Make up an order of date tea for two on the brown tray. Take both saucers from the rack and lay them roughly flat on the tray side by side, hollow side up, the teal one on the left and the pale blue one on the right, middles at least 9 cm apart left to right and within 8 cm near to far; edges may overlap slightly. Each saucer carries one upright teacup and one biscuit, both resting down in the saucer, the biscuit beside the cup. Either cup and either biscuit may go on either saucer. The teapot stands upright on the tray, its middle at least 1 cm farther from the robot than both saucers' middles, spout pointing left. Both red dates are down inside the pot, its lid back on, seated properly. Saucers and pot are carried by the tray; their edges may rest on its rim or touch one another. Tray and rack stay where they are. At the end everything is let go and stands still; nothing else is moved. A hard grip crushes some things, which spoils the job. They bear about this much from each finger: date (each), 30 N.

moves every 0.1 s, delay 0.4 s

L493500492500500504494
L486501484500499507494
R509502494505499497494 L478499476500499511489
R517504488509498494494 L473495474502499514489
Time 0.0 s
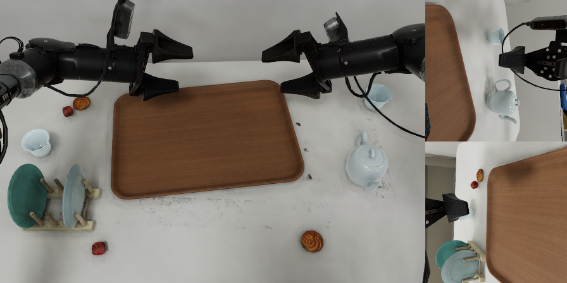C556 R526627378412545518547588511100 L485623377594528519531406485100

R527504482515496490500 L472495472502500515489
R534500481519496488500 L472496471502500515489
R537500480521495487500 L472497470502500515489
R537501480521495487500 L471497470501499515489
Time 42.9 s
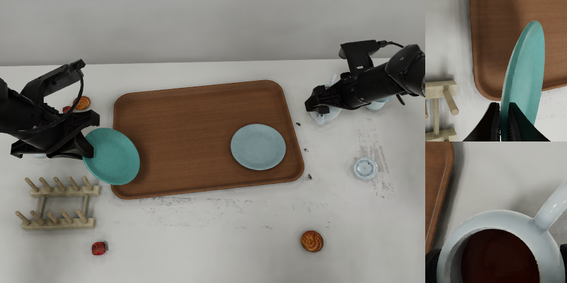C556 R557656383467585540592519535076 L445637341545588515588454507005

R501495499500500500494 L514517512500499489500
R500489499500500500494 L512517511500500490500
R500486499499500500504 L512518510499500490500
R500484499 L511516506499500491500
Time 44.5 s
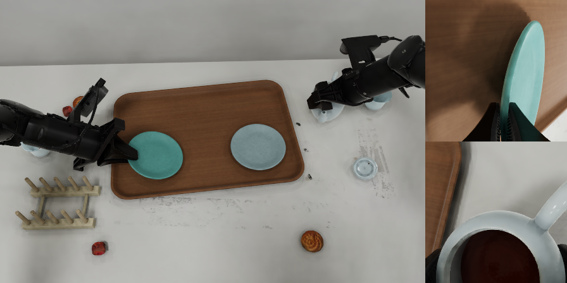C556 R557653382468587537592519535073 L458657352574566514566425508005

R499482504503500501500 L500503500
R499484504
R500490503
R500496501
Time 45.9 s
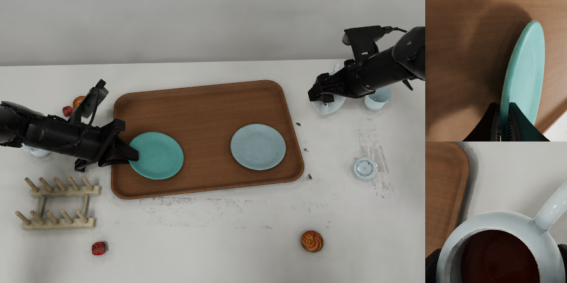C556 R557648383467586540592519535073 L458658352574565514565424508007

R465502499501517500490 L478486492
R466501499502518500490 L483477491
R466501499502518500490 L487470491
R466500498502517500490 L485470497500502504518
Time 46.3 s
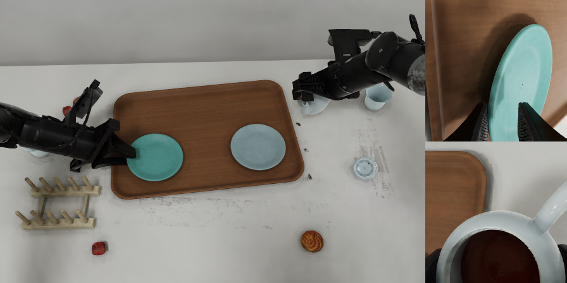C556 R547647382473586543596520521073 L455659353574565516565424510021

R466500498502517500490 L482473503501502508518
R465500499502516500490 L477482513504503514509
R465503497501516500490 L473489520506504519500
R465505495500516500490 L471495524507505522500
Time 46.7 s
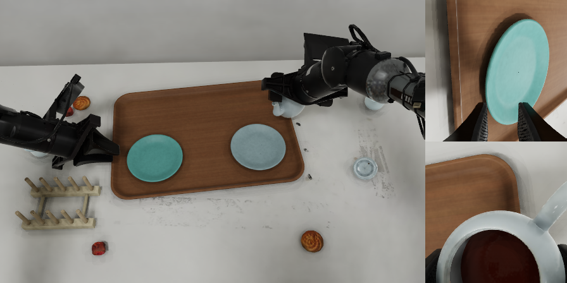C556 R536648381483587546598519500073 L448653351574565515565424508025

R466506493500516499490 L470497527507505524500
R466506492500516499490 L471499528507505524500
R466506492500516499490 L472502528507505524500
R467506492500516499490 L471503528507504524500
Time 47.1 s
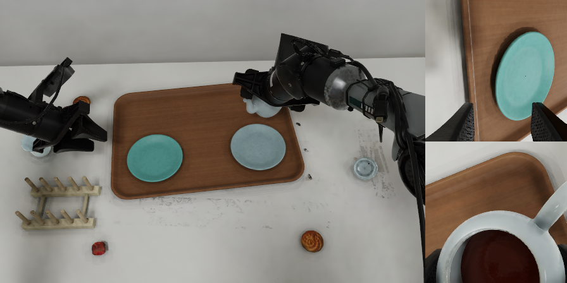C556 R524647380492586550596520481073 L441648356565575516575434503039

R468507491500516498490 L471503529507504524500
R473511492500513498490 L472501528507504522500
R480514493499510497490 L476500525507503520500
R486515496500507497490 L480499521506503517500
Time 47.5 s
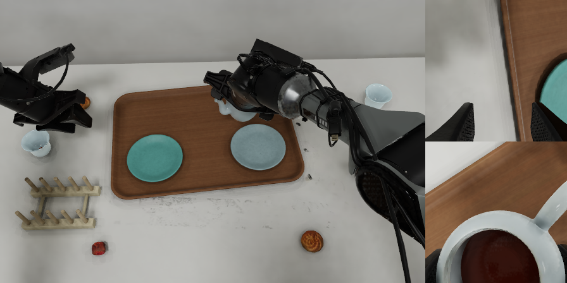C556 R512647377501586551590521462073 L431647365545587518589455492039

R494512498500504497490 L488499515504501511500
R499512500500502497490 L490498513504501509500
R502512501501500496490 L491498512504501508500
R502512501501499496490 L491498513504501508500
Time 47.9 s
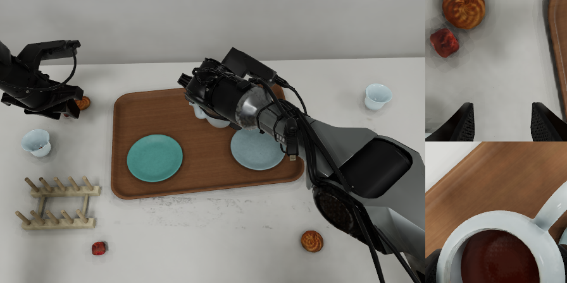C556 R502649374508586550584521450073 L423648373525594522596478485039

R502512501501499497490 L492497513504501507500
R502512501501499497490 L493497512504501507500
R501513501501499497490 L494497511504501507500
R501514501500498497490 L494497511504501507500
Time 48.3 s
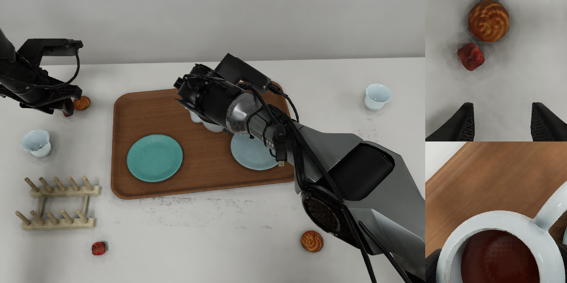C556 R501651374510586549582521446073 L419649376517596524598487482039

R501514501500498497490 L495496510504500506500
R501511501501498497490 L497496508504500504500
R500509501501498497490 L499496507503500502500
R500507501501498497490 L500496506503500501500
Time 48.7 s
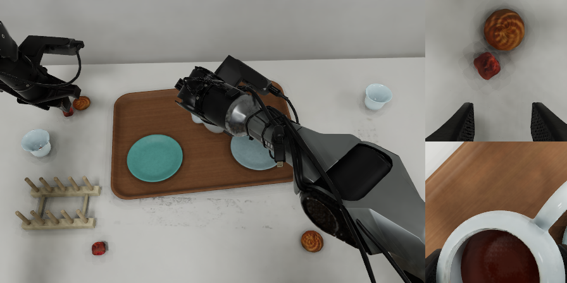C556 R501653374511586549581520445073 L417649378511596525598494480039

R501507501501497497490 L500496505
R501507501501498498490 L500496504
R500506501 L500496505
R500504500 L501497504
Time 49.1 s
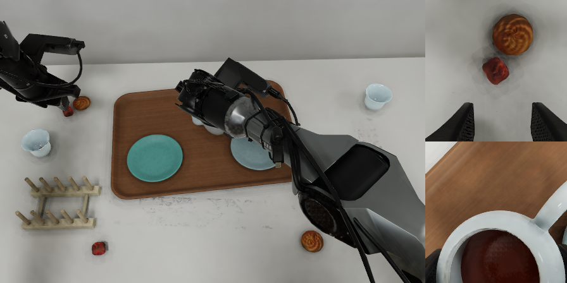C556 R501654374512586549581520445073 L416649379508596526598497480039

R500503500 L501497503
L501498502
L500498501
hold
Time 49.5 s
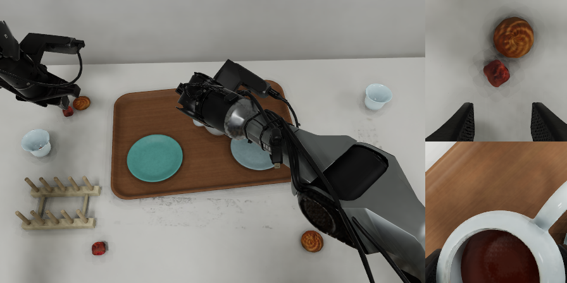C556 R502655375512586550582519446073 L416649380508596527598497480039

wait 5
R500500500500500500504 L499507504
L498515507
R500500500500500500522 L498526510500499501500
R500500500500500500522 L499535509
R500490496499500499513 L500536508
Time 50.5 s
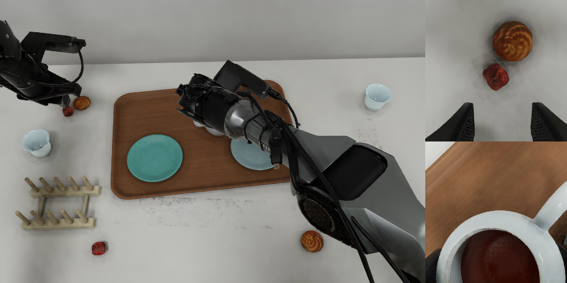C556 R502656375512586550582519447073 L416648381508596528598498480039

R500480493 L501532507
R499468489 L501525505
R499460487 L501520504
R502458485 L501514502
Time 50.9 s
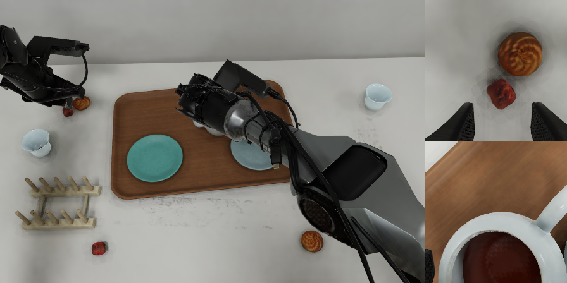C556 R501655375512585550583519447093 L416655384507595530598499481039

R505460484498500500500 L501509500
R518475484495502503494 L501506499
R530490483491503505494 L501506499
R538505483489504506489 L501506499499500499494
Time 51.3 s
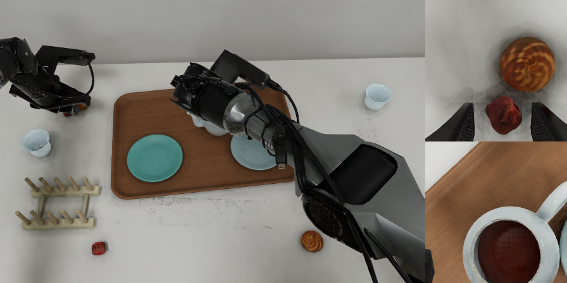C556 R500646373512585551583520448094 L416662386506595529598499481039

R543510487489504507489 L501506499499500499494
R542511489490504508489 L501505499499500499489
R540510488490504509489 L501503499499500500489
R539509488490504509489 L500501500500500500489
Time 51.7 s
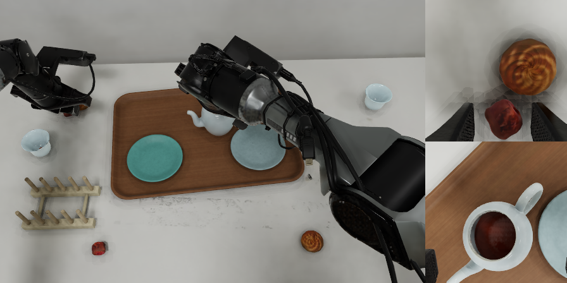C556 R505636367509587548581521446087 L416662386506595529598500481038

R538508488490504509489 L500500500500500499489
R539509488490504509489 L500494499500500500489
R539509487490504509493 L500488499500500500494
R538509487490504509500 L500478499500500500494
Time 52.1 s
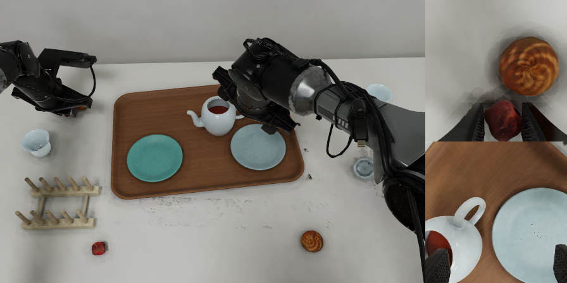C556 R518639363504593537576521439069 L416664386506596529598499481025

R538509487491504509500 L500469499500500500494
R537508487491504509500 L500467499500500500505
R538508487491504510500 L500470498
R537508487490503510500 L500480497
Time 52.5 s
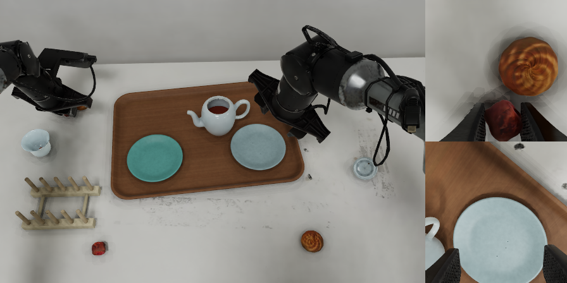C556 R531642359496596527571522433057 L416663386506596529598499481024

R537508486490503510500 L499488497
R537509484489503510500 L499493498
R537509482489504510500 L499494498
R537509482489504510500 L499494498
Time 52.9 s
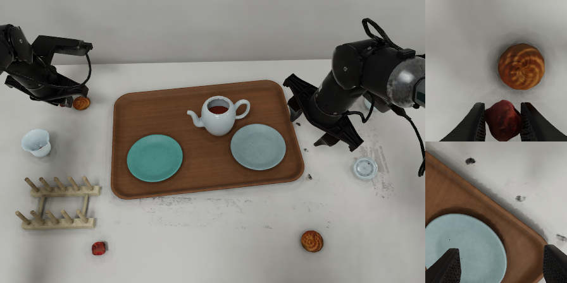C556 R544644356488598519565522427057 L416655386507595529598499480024

R536508482489503510500 L499494498
R522506486491502507500 L499495498
R519508486491501507500 L499496499
R519509486491502507500 L499498500
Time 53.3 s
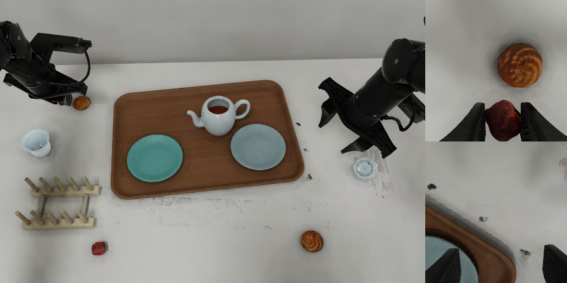C556 R557647353479597511559522422057 L416654386507596529598499480024

R520509487491502508500
R514506491494502506500
R510505493495501505500
R508504494495501505500
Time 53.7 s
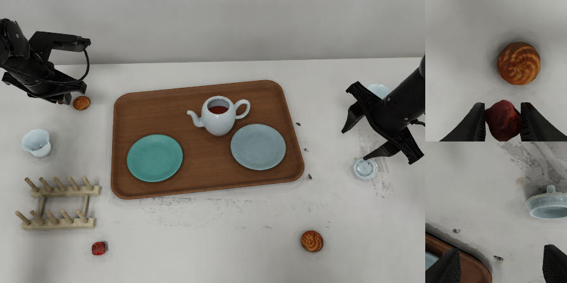C556 R566647349473596505555520419057 L416653386507596529598499481024

R508504493495501505500
R508504494495501505500
R507504494496501505500
R506503495496501505500
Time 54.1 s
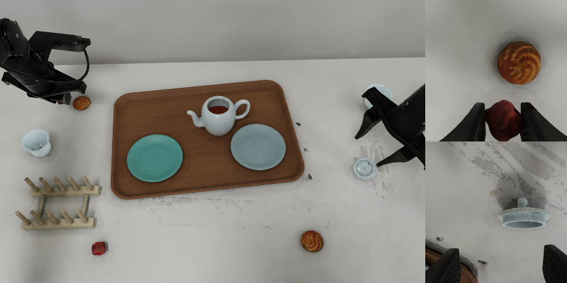C556 R572649347470595501553518417057 L416652386507596529598499481024

R506503495496501505500
R505503495496500505500
R502503496497500504500
R499502496497500504500
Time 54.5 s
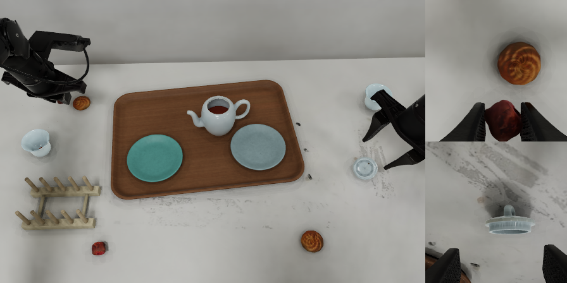C556 R575650346467595499551517416057 L416652386507596529598499481024

R498502497497500504500
R498502497498500503500
R498501497498500503500
R498501497498500503500
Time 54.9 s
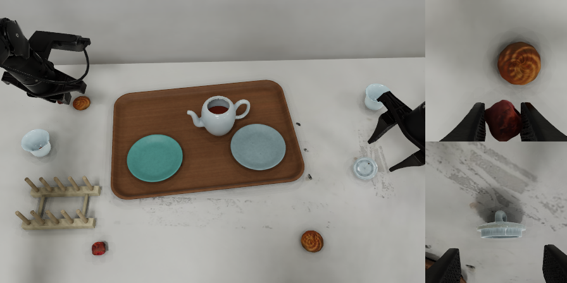C556 R577650345466594498551516415057 L416652386507596529598499481024

R498501497498500503500
R499501499
hold
hold
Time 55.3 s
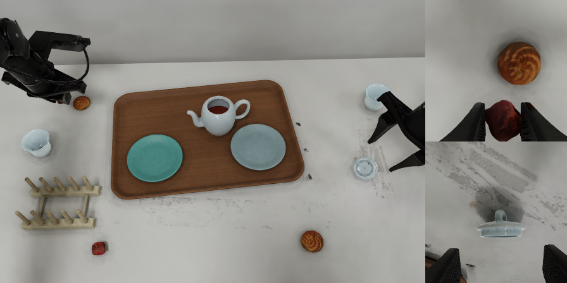C556 R577650345465594497551516415057 L416652386507596529598499481024

hold
hold
R494511500 L510497498501502499500
R488521499 L521494497501504499500
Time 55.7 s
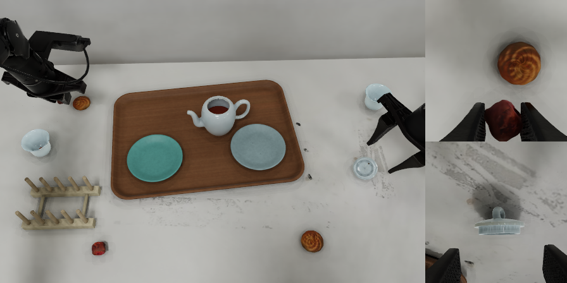C556 R577651344463593496550516415057 L416652386507596529598499481024

R485531499 L532490496502506499500
R484536499 L539487497504508499500
R487530500 L541486497504508498500
R490523500 L541486497504508498500
R494514500 L541487496504507498500
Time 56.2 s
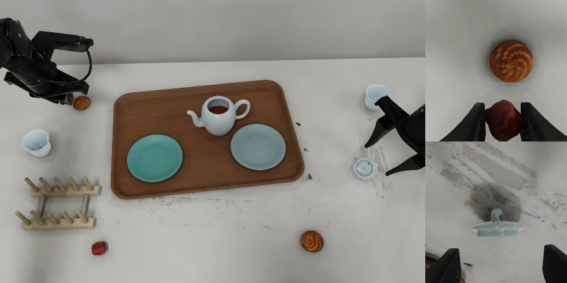C556 R576654344462592495550516415057 L419652385507596528598499479024

R496508499 L542487496504507497500
R498505499 L543487496504507497500
R498504498 L542486496503507497500
R498503498 L542486496503507497500
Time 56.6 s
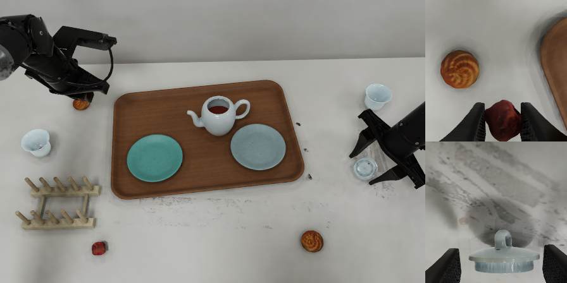C556 R572662344462593495550516415057 L432647384510595530595499470024

R498504498 L542486495503507497500
R498503499500500500494 L542485496503507497500
R499501500500500500494 L542484496504507496500
R499501499500500500489 L543484496504507496500
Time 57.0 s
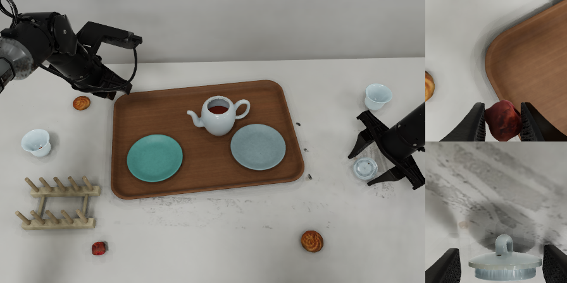C556 R571663344462593496550516415057 L445644382514594532592499461024

R500501499500500500489 L543484495503507496500
R500495500499501500489 L543484496504507497500
R500489499499501500494 L543486495503507497500
R500482504499501500494 L543489494502507497500
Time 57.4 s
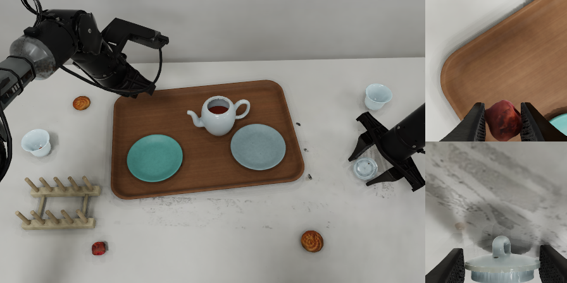C556 R571664344462593496550516415049 L458640380519593533588499453024

R500476508500500500494 L543492494502507497500
R500472511501500500505 L542498494502507497500
R501473511 L543503494501507498500
R501480507 L543507494501507498500
